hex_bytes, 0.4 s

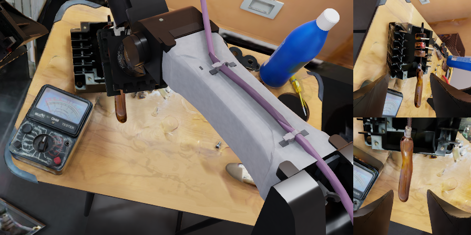R 57 589 300, -10 92 38, 96 -1 26, 46. L -111 564 354, 42 51 75, 59 -78 20, 56. Camera 698, 22 90 38, 97 -24 0

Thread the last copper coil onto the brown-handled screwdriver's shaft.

80B7FB8017FF8127FD787800800800800800800583
